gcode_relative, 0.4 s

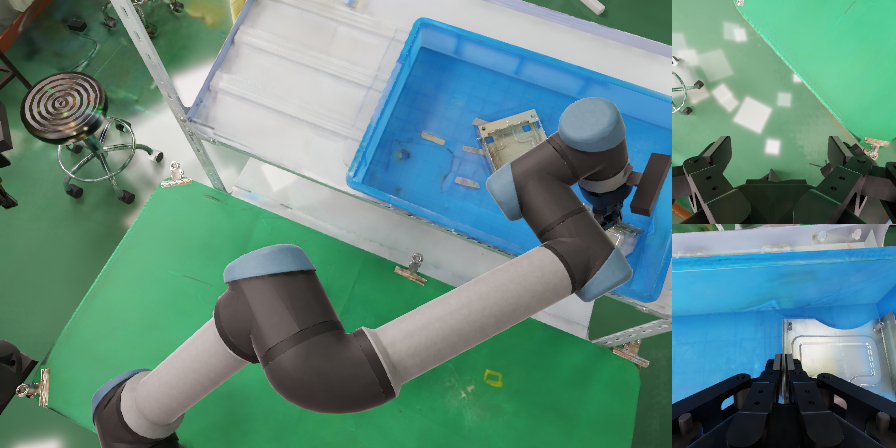R 753 -749 327, 17 -50 -85, -98 3 -21, 3. L 329 251 324, -1 -1 -100, -65 -76 1, 85. Camera 197 -480 1135, 37 18 -91, 44 -90 0

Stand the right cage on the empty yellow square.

T1 G91 G1 X-4.3 Y0.1 Z61.7 A0.0 B0.0 C0.0 S0.2
